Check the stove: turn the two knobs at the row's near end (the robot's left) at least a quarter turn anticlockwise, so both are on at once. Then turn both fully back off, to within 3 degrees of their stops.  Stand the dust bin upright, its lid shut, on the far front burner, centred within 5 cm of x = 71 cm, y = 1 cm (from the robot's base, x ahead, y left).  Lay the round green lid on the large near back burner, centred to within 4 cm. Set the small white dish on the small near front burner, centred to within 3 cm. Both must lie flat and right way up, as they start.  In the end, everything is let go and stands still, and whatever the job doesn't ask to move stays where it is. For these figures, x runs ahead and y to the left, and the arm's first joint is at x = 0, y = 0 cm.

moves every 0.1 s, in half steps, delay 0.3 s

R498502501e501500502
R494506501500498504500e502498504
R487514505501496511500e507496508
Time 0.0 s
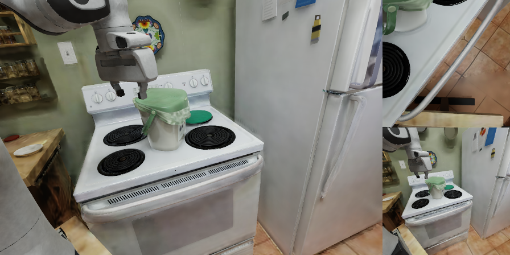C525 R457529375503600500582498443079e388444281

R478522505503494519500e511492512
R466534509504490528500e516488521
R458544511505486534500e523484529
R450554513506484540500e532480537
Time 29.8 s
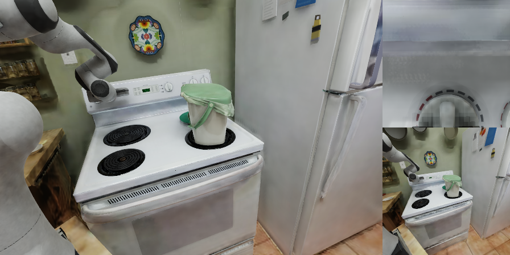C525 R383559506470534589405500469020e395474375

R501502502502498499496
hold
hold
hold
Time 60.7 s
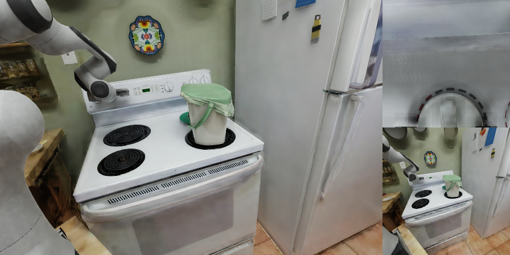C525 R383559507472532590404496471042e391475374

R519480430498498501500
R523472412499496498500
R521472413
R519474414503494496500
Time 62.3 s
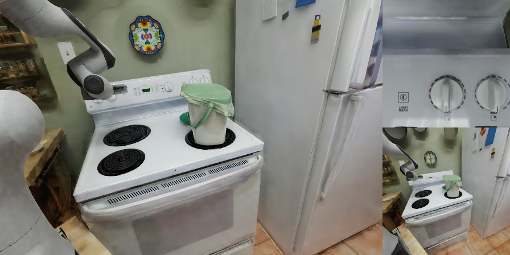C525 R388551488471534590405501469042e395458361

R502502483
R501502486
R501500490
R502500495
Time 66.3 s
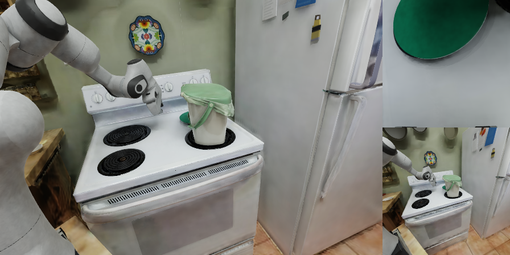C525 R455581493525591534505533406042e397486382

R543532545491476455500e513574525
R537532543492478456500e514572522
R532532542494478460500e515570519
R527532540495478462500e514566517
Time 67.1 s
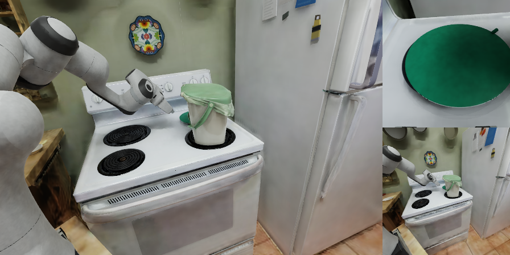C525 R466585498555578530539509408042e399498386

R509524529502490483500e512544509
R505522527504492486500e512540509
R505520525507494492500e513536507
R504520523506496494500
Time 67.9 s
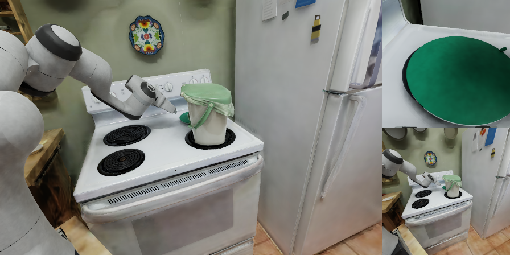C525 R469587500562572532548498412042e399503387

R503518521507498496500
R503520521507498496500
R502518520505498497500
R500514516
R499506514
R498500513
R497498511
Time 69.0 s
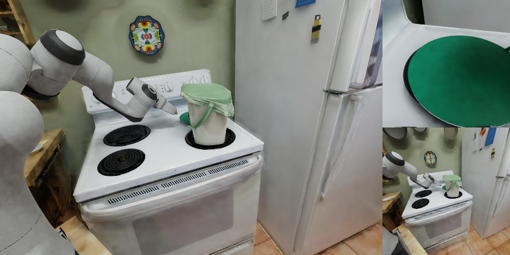C525 R469589502563570534549498413042e400506388

R498500508
R498500508
R498500508
R498500508
R498500508
R498500508
R498500505
R500502504
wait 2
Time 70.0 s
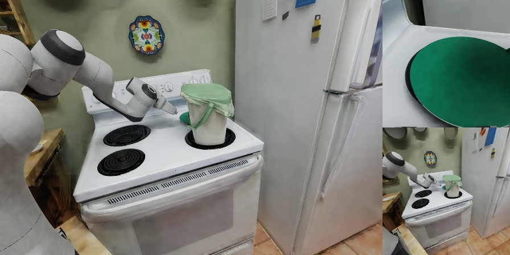C525 R469589502563570534549499413042e401506388

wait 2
R515508507
R533514514
R549520519
R557526521
R559530525
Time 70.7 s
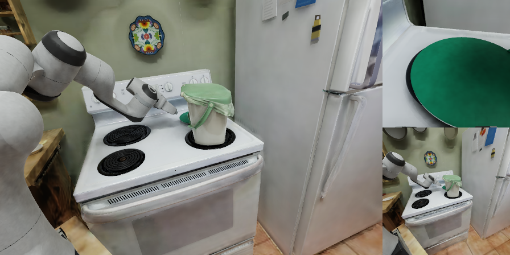C525 R470589503563570535549499413042e402507388

R556530527
R538530523
R521530518
R505530513496496500500
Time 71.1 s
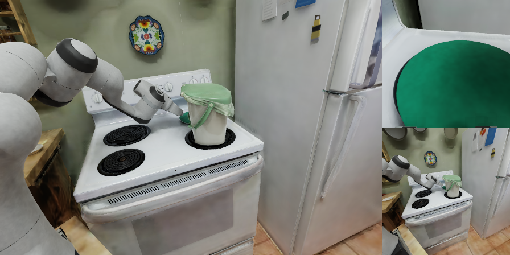C525 R478593505563569535547501412042e409513389

R496530509496496500500
R482522505
R474516498
R466516491
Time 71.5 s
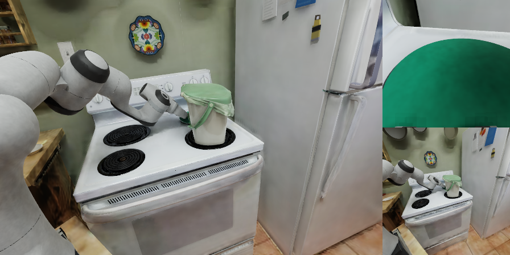C525 R483598507563569536548501412042e414519389

R458516486
R455516481
R454514475
R456512469496504502500
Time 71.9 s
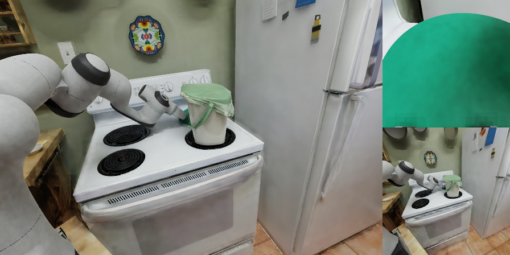C525 R480599508563569537550501413042e414521389

R456512465495504503500
R455512459495506503500
R454512457496506505500
R452512453496506505500
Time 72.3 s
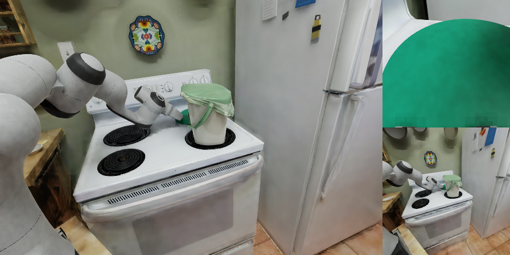C525 R475600509563568538551501414042e410521389

R452512453496506505500
R453512451494506506500
R453512451494506506500
R453512451494504506500
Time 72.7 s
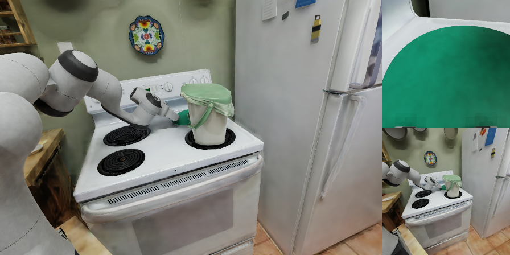C525 R470600507563567538551501414042e405519389

R452512449496504505500
R452512449496506505500
R452512449496506505500
R452512449496506505500
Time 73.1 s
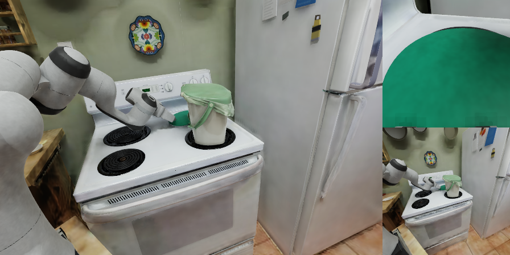C525 R465600505563568538551500414042e400516389

R451512447496506505500
R452512446496506505500
R452512446494504506500
R452512446494504506500
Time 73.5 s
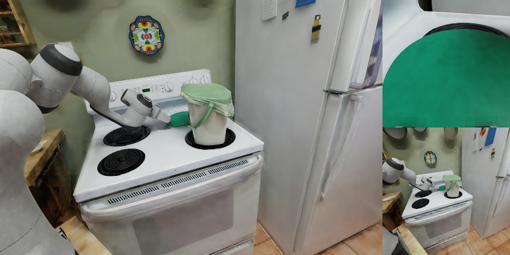C525 R459600503564567538551500414042e395514388

R452512446494504506500
R452512446496506505500
R451512447496506505500
R451512447496506505500
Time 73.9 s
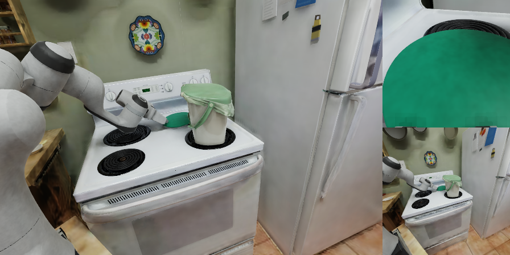C525 R454600501564567538551500414042e390512387

R451512447497506506500
R453508448497506506500
R456506449497504506500
R469492460494504506500
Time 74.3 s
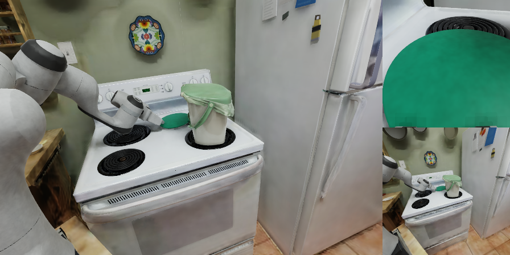C525 R448601499564567538551500414042e386511386

R482480471494504506500
R504468482495506507490
R522460490495506507490
R549462494491506509500
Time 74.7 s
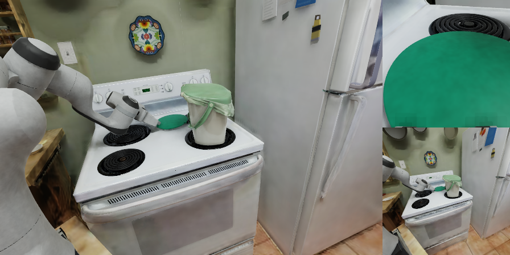C525 R444600497563567538551500414042e382509385

R572468497489506513505
R580478500487504514500
R575482504487502514500
R560484506489500513500
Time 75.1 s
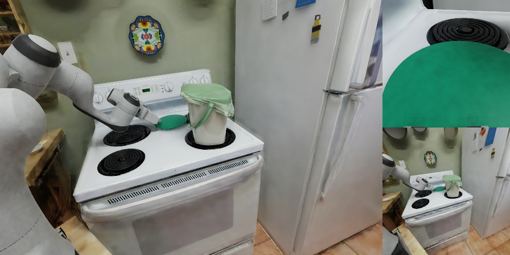C525 R447597498563568537549502413030e385507385

R530488502490498510500
R516488500490498508500
R509490500490498508500
R508490498490500508500
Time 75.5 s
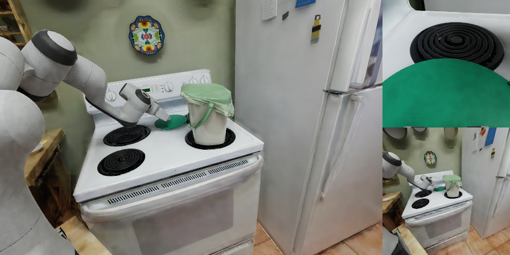C525 R461595499561572534547502412030e395506387

R510490497490500508500
R512488498490498508500
R511488496490498508500
R511490496490498508500
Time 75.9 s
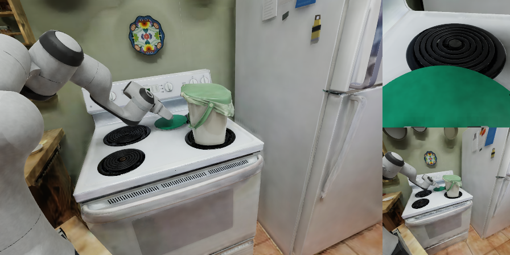C525 R464595500560573533547502412030e399506388

R509490495490498508500
R503490496490498508500
R497490495492498507500
R492490493491498505500
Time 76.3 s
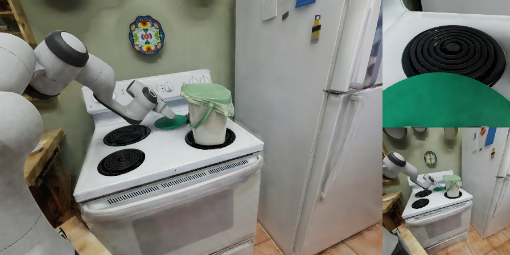C525 R467595501559574533547502412030e402506388

R489490492491498505500
R486492492491498505500
R488492491491498505500
R488492491491498505500
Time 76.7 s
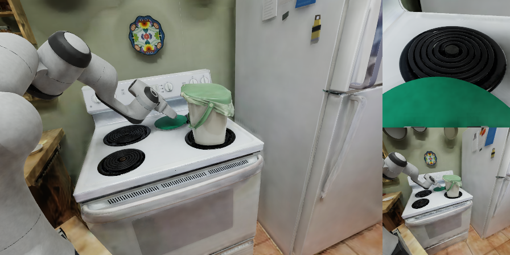C525 R469595501558574532547502412030e404506388

R489490492491498505500
R489490492491498505500
R489490492491498505500
R490492490491498505500
R490492490491498505500
R491492491494500506500
R492494490496500505500
R493494492496500505500
R494496489496498505500
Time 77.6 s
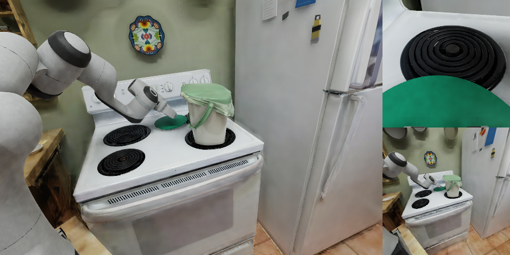C525 R468594501558575532547501412030e404506388

R494496489496498505500
R494496489496498505500
R492496490496498505500
R492496490496498505500
R494496489496500505500
R494496489496500505500
R496498489496500505500
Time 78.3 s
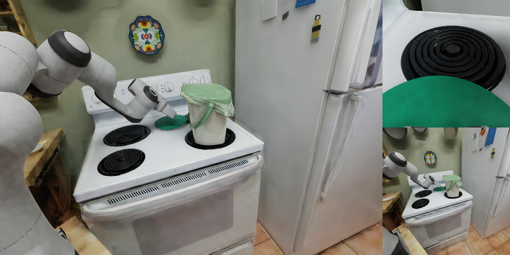C525 R468594501558575532547500412030e404506388

R496498489496500505500
R496498489496500505500
R506502499
R518504508
R530508518
R539510529
R541514537
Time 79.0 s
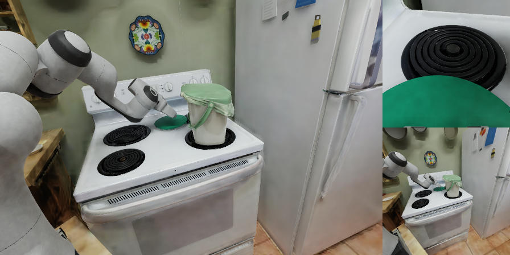C525 R468594501558576531547500412030e405505388

R541520541
R538528545
R537532546
R524538539
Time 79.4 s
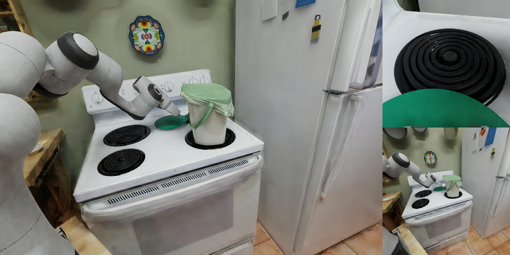C525 R474593503557577529547500412030e410507389

R516542533
R502546524
R496546518
R485538510
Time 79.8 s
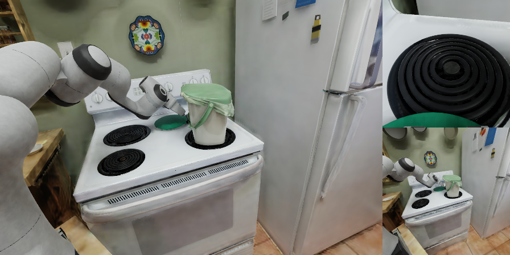C525 R480595507557577529546499411030e416515389

R479530503
R470520496
R464520488
R457520480
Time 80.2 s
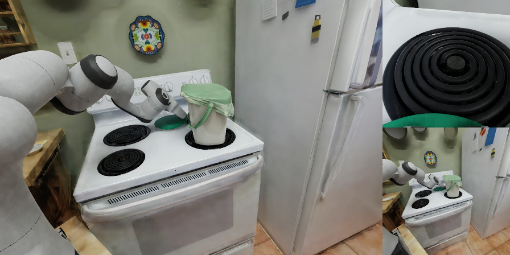C525 R480600508557577530547499412030e419521389

R456518469
R457516462
R458514457
R457514455498506501500
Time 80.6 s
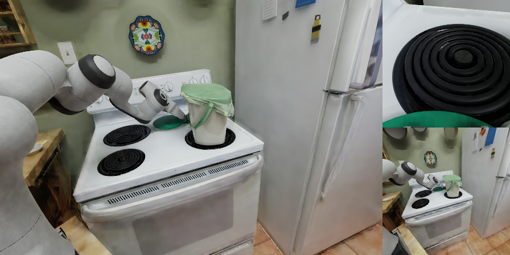C525 R477601509556577531549500413030e417520389

R456514453498506501500
R456514453500506500500
R457514455500506500500
R459514454
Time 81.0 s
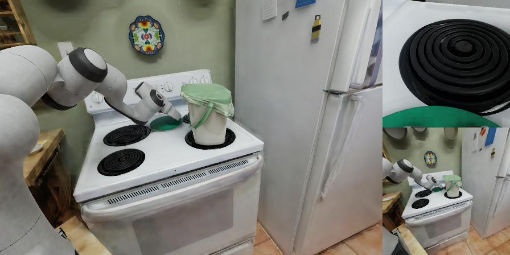C525 R472601506556577532550499413030e412516389

R459514454
R459514454
R458514452
R456514453
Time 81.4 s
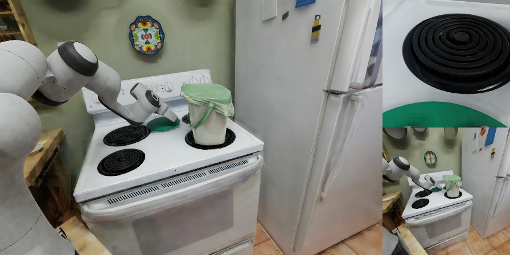C525 R467601503556576531549499413030e406512389

R456514453
R456514453
R454514454
R455514456
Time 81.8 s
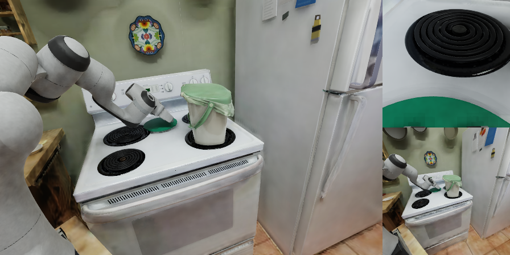C525 R462600500556576531549499413030e401508388

R455514456
R455514456
R455514456
R455512456
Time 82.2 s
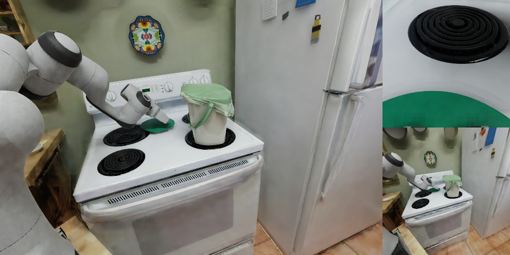C525 R457600497556577531549499413030e396505387

R456512458
R456512458
R456510458
R458510457
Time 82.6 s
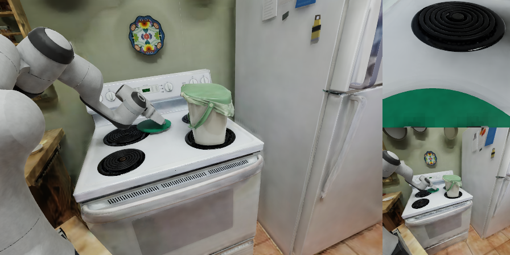C525 R452600495556577531549499413030e392503386

R458510457
R458510457
R459510459
R457508460
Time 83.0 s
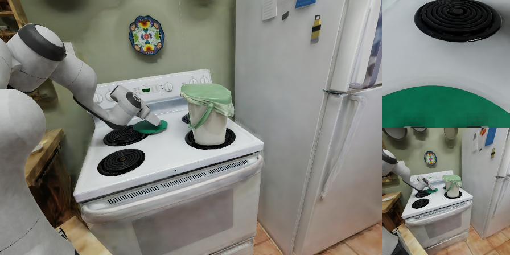C525 R446600492556577531549499413030e388501385

R457508460
R456508458
R454508457
R453508455
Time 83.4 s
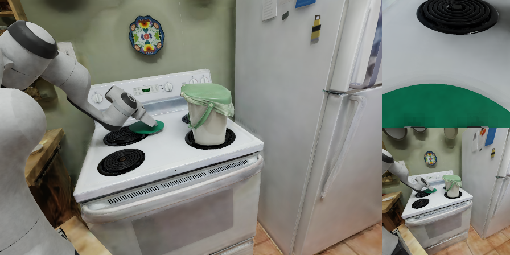C525 R441599490556577531549499413030e383499383

R453508455
R451508456
R451510456
R450510454
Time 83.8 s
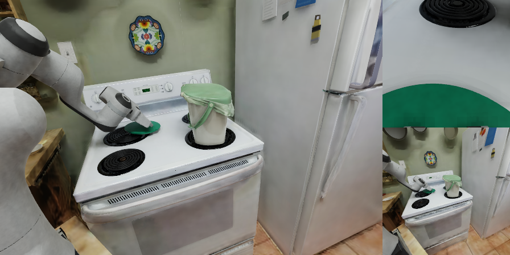C525 R435599487557577531549499413030e379497381

R449512453
R449512453
R452512453
R456512453
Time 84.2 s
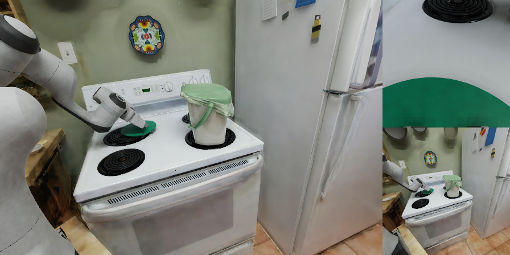C525 R429598484557576531549499413030e375495378

R463512457
R469510460
R478510464
R482510467500506500500
